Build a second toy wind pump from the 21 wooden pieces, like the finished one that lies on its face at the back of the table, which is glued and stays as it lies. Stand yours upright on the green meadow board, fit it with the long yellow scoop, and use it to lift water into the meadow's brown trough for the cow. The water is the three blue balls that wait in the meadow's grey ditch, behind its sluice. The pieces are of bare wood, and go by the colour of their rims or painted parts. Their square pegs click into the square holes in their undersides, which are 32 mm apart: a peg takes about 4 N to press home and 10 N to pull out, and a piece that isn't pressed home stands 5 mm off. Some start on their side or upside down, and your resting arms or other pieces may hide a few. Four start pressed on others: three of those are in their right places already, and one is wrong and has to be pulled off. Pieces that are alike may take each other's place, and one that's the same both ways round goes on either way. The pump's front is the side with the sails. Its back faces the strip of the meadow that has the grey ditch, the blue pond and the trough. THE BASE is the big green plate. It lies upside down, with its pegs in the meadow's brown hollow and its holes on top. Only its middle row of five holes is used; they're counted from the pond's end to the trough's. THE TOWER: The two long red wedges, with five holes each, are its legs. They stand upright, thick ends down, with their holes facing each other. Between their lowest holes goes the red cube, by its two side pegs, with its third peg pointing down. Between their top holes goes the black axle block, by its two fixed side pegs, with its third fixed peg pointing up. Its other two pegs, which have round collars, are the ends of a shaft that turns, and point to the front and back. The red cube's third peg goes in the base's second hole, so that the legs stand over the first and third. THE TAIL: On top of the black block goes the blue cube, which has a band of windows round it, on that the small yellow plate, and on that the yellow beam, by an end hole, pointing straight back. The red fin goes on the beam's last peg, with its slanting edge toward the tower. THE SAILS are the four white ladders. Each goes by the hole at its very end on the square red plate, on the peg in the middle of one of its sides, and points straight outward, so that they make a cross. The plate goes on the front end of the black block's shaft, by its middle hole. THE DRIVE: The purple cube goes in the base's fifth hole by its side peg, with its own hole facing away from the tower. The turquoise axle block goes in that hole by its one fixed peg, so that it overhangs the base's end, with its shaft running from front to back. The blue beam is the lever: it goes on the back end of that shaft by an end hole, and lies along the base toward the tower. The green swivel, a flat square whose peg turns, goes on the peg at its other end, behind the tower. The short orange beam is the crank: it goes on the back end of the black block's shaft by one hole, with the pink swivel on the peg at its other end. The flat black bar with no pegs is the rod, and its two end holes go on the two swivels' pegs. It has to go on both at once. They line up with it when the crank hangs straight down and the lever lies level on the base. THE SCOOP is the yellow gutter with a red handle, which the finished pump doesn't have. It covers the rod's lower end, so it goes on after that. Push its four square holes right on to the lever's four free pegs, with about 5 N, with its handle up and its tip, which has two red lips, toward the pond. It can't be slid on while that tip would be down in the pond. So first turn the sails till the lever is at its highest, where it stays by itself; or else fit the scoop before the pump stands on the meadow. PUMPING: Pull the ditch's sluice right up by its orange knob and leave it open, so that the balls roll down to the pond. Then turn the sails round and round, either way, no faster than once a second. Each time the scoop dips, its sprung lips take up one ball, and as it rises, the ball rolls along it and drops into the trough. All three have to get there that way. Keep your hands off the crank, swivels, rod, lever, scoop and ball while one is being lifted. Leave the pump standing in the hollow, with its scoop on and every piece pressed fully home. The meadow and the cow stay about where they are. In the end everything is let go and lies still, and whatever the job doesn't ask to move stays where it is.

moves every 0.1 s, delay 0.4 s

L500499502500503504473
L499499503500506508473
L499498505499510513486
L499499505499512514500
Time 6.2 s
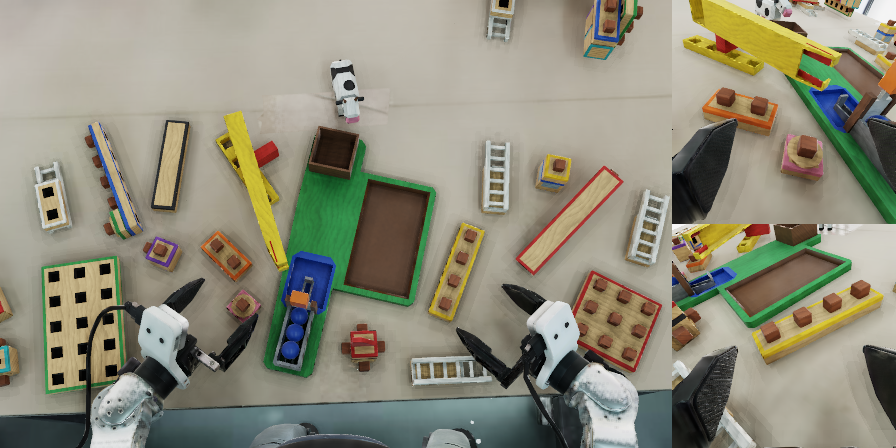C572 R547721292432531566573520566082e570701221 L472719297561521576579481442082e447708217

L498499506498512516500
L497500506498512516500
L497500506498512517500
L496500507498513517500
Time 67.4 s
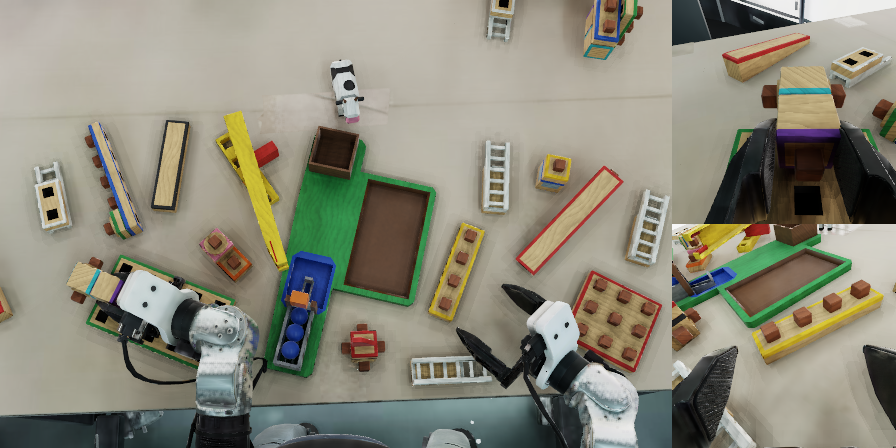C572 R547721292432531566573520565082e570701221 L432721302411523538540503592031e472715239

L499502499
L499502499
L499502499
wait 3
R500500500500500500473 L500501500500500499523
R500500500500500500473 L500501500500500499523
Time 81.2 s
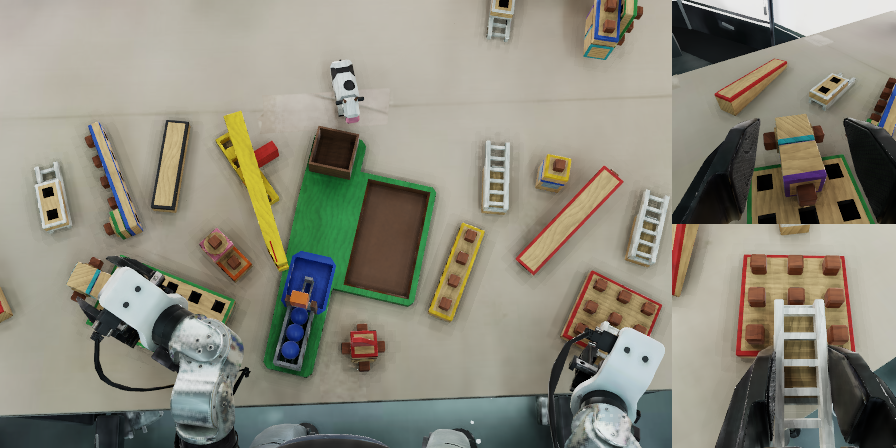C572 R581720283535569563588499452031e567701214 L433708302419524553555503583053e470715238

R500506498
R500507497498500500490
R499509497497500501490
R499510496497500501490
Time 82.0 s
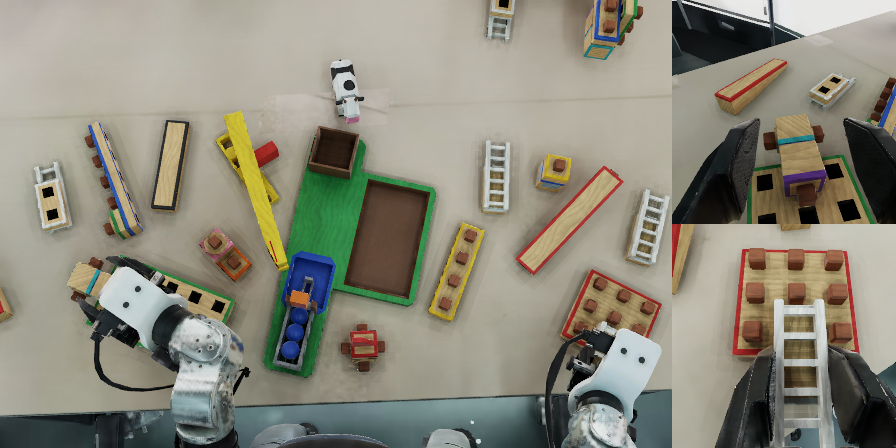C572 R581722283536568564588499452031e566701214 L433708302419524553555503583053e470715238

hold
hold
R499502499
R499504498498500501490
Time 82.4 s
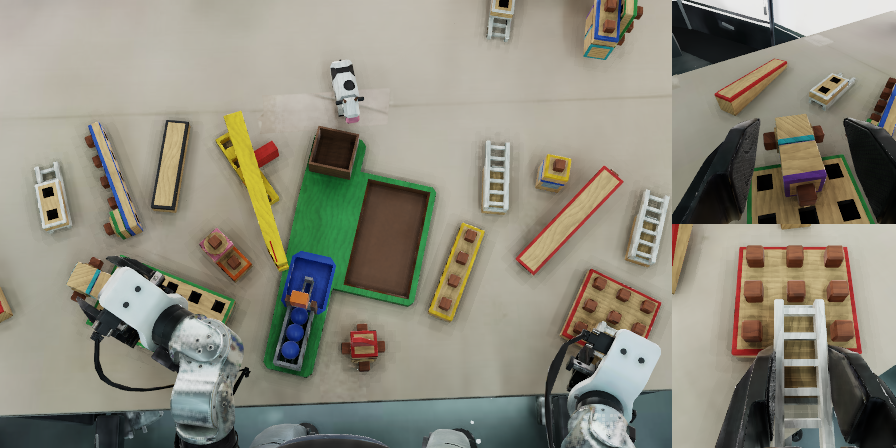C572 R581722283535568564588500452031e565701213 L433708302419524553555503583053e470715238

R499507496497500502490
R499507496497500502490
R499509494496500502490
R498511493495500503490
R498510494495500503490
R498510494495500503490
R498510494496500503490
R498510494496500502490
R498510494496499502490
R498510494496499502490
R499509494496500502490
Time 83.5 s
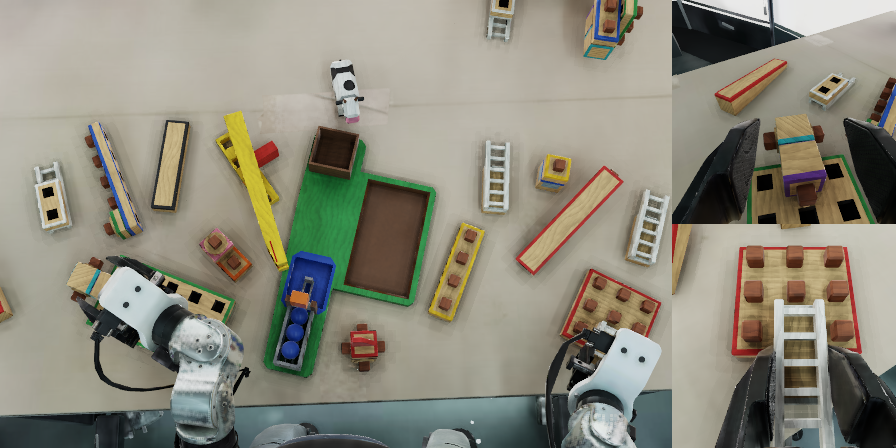C572 R581722283535569564587500451031e566701214 L433708302419524553555503583053e470715238

R499509493496500502490
R499509493496500502490
R499510494496500502490
R498510494496500502490
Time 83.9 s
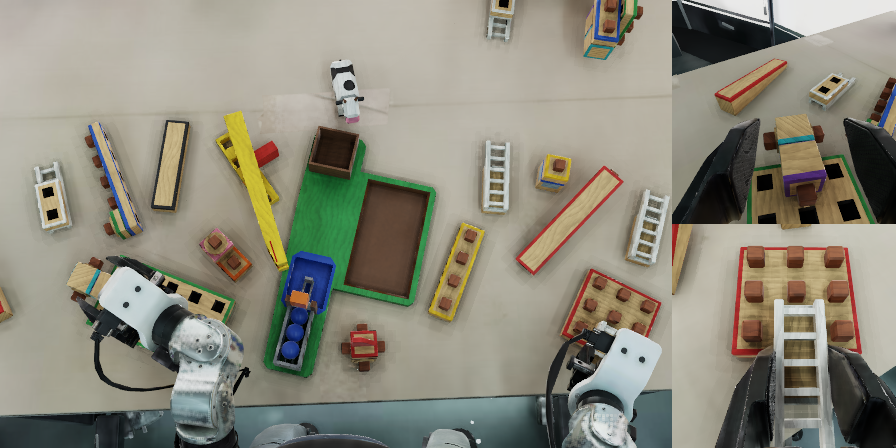C572 R581722283535568564588500452031e566701214 L433708302419524553555503583053e470715238

R498505496497500501490
R499500499499500500490
R498500499
R498502498
R497502498
R498502498
R498502498
R498502498
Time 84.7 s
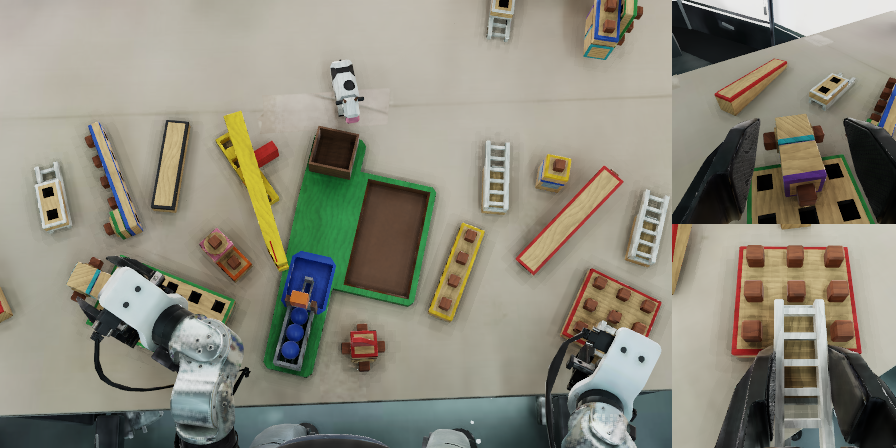C572 R581722283536569564588499452031e566701214 L433708302419524553555503583053e470715238

R498502498
R499502499
R499502499
R499502499
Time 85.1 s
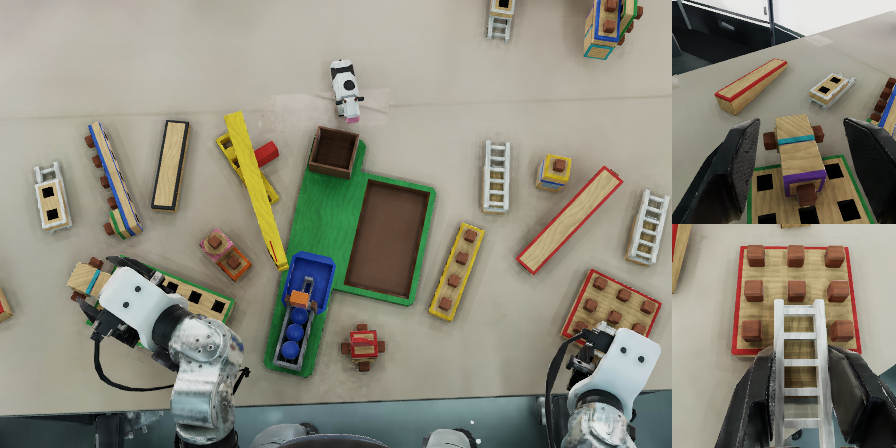C572 R581722283536569563587500452031e566701214 L433708302419524553555503583053e470715238

R499502499
R499502499
R499501499500499500521
R499501499500499500521
R501500500500500500516
R505494504503502498500
R504495503
R503496502
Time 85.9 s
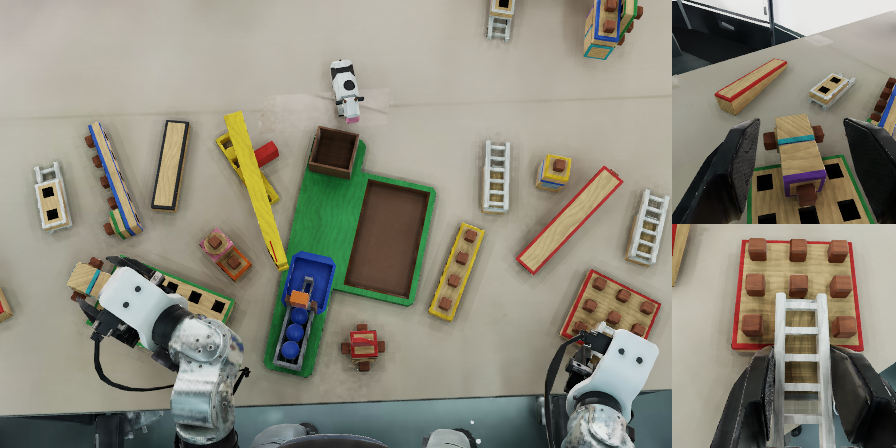C572 R580724282533571562588500453041e565701214 L433708302419524553555503583053e470715238

R502497501
R501498501
hold
hold
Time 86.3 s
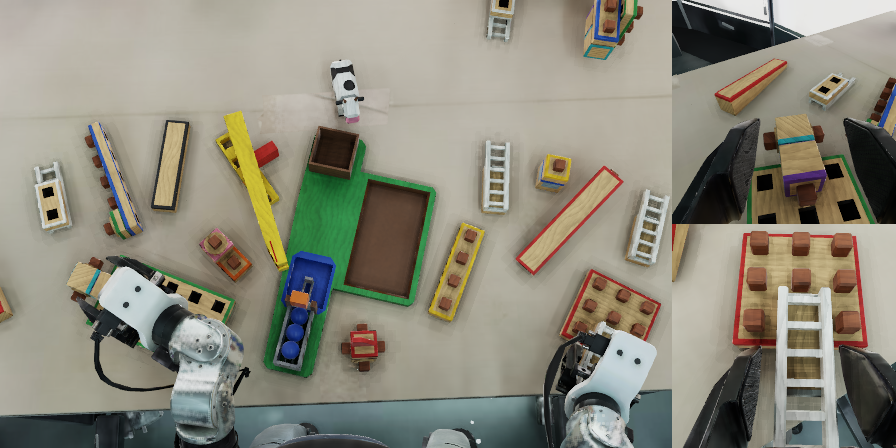C572 R580724282533570563588500453050e565701213 L433708302419524553555503583053e470715238

hold
hold
R500500500500500501505
R500500500500500501505
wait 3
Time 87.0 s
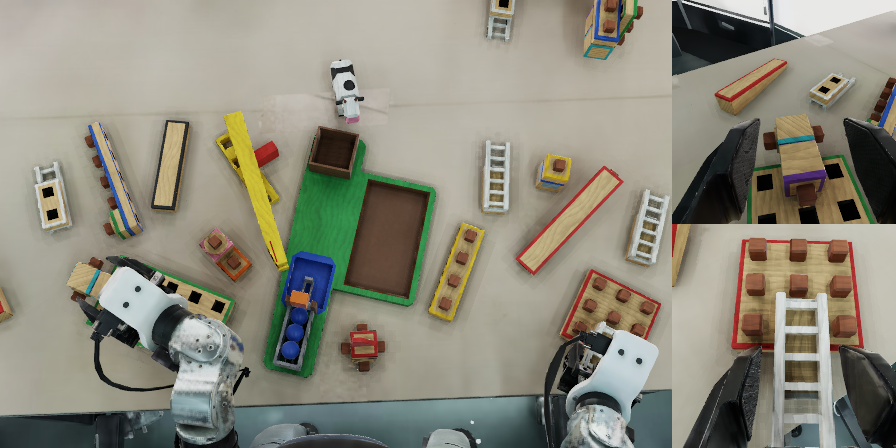C572 R580723282534570563588500453050e565701213 L433708302419524553555503583053e470715238

hold
R496486497
R493471495501499500500
R489467510508494501500
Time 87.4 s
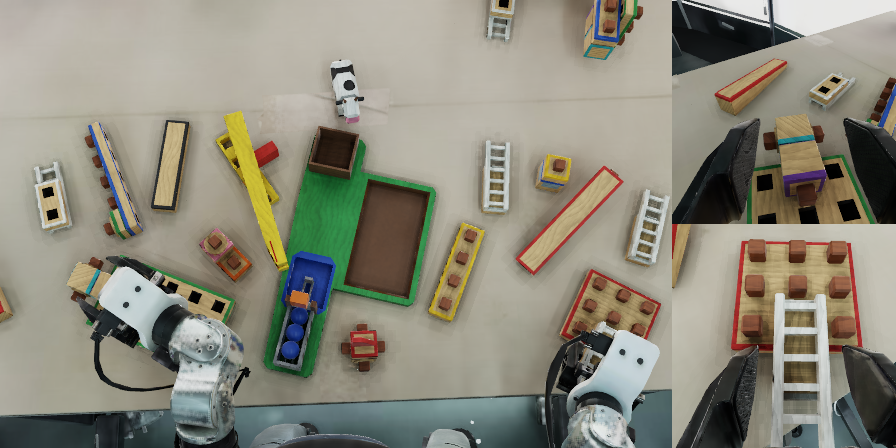C572 R581723282534570563588500452054e566701213 L433708302419524553555503583053e470715238

R488473525513492502500
R492483525512493502500
R495489528511493500500e503502510
R495493533512492500500e502503512
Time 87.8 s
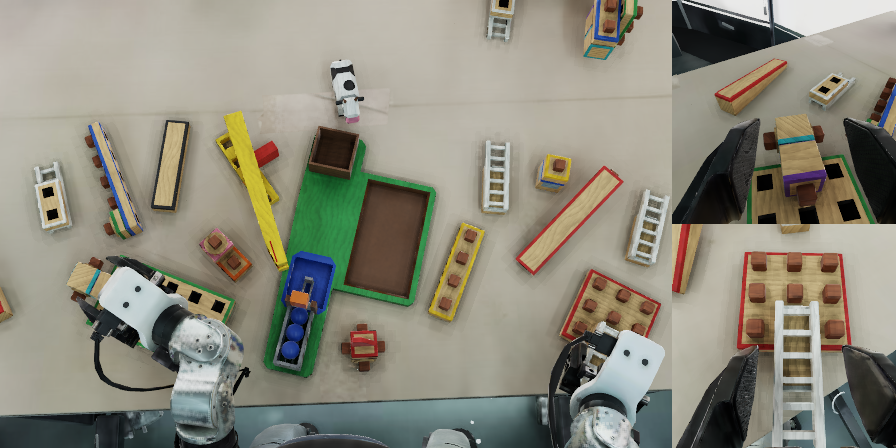C572 R580717282534569564588500453054e567700215 L433708302419524553555503583053e470715238

R495495532511493500500
R493495532511491499500
R489494534512488498500
R491495527510490497500
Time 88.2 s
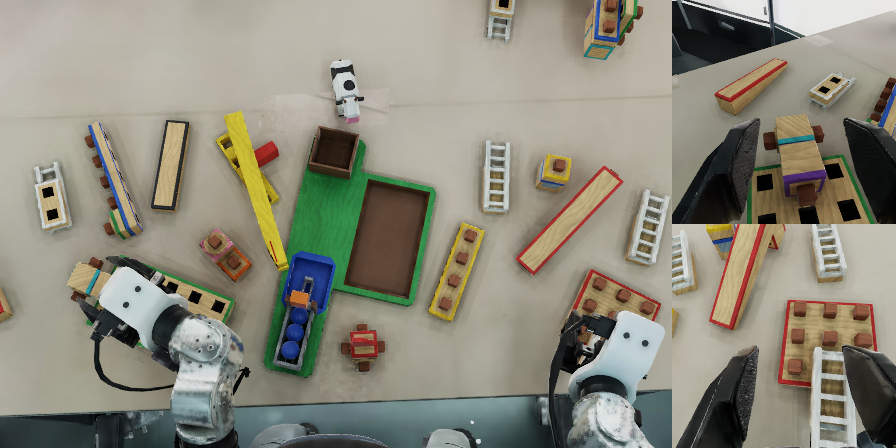C572 R576710291525558577592509463054e568701219 L433708302419524553555503583053e470715238

R489494527510489495500
R484492531511485494500
R488493524508489495500
R486494521507488494500
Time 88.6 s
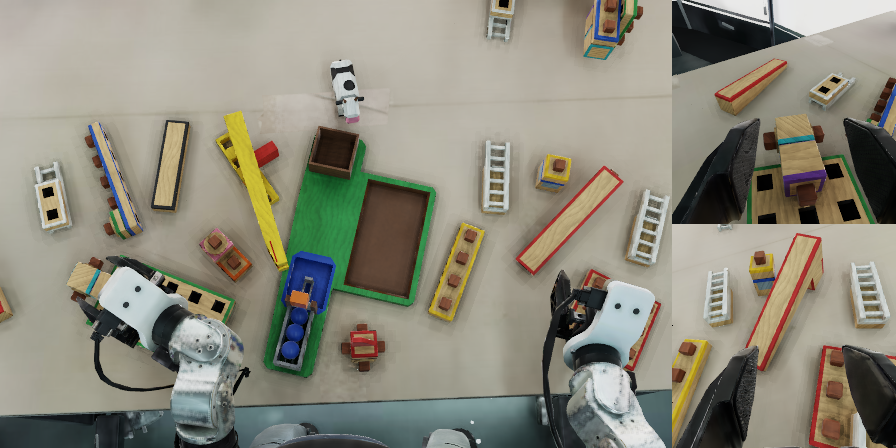C572 R573708302515547587596514476054e569702223 L433708302419524553555503583053e470715238

R481493523509485493500
R477491527510482491500
R475493526509481490500
R472497527506481490500
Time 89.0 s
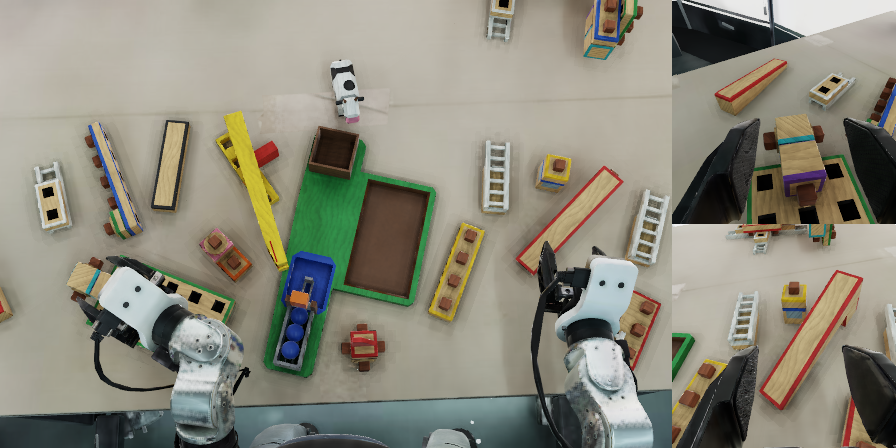C572 R569707309505537593599511490054e570702227 L433708302419524553555503583053e470715238

R470502527503481490500
R479513527495491496500
R490522527487501502500
R497526522482508505500
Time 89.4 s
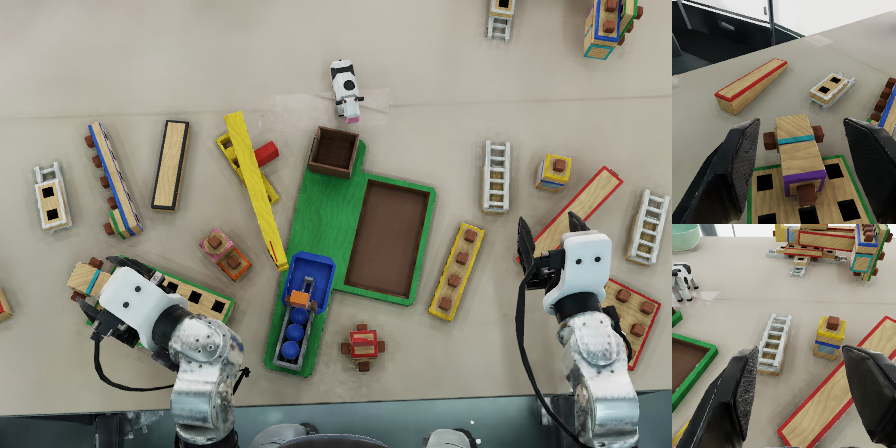C572 R562704317489528595599503511054e572701232 L433708302419524553555503583053e470715238

R499526517479510506500
R498523512479510505500
R497520510479509503500
R498514505485506502500
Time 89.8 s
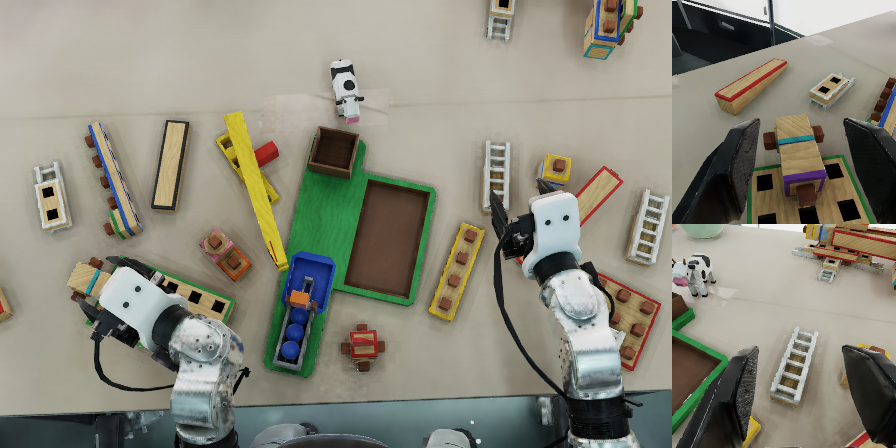C572 R555707327478531593597498524054e571699243 L433708302419524553555503583053e470715238

R497510503485505501500
R497507504483506500500
R496501503480507499500
R498501499478508497500
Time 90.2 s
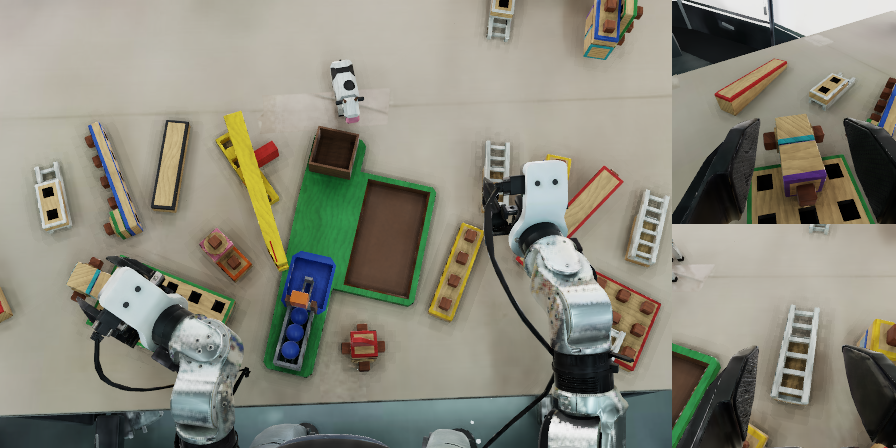C572 R554714334488554583599508509054e567697256 L433708302419524553555503583053e470715238

R499498495479506496500
R499496493480505496500
R499499495485503496500
R498504498489502497500
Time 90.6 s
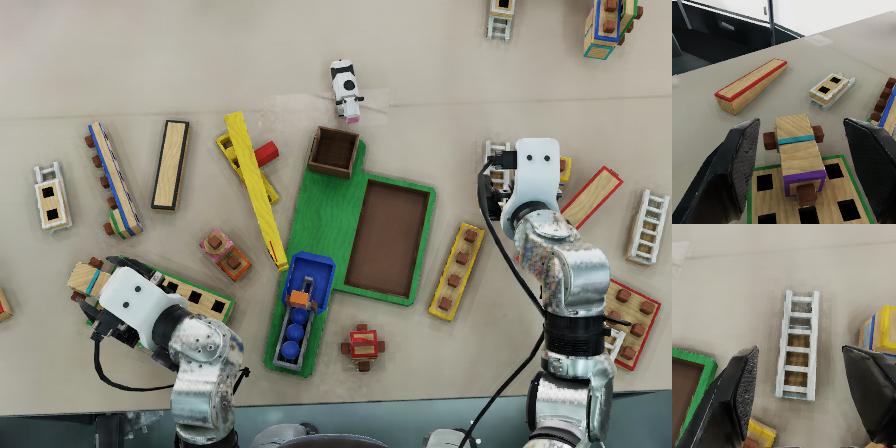C572 R554716336495570571600508499054e563692265 L433708302419524553555503583053e470715238

R501505501493502496500
R499501503497500497500
R498497504
R498494505
